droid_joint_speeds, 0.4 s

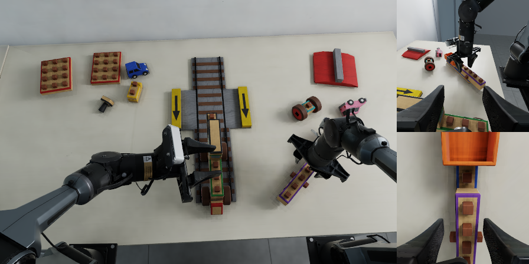R joints 8 89 -42 1 50 52, 230 -271 60, 0 -1 -100, -70 -71 0, 55. L joints -27 84 -31 72 -55 -44, 200 -1 208, 15 -96 -25, -99 -15 0, 55. Camera -25 34 827, 43 -1 -90, -3 -100 0

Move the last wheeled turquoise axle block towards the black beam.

[-0.10, 0.00, -0.38, 0.03, 0.14, -0.69, 0.44, 0.00, 0.00, 0.00, 0.00, 0.00, 0.00, 0.44]
